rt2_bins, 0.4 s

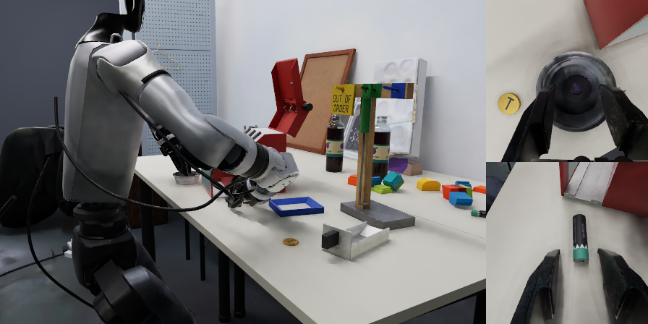R 240 -60 10, -15 81 -57, 98 17 -1, 37. L 205 204 35, 42 -25 -87, -49 -87 2, 41. Camera -95 -803 259, 42 89 -19, 91 -42 -1

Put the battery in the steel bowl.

0 128 128 128 128 128 128 141 126 130 139 128 128 128 130
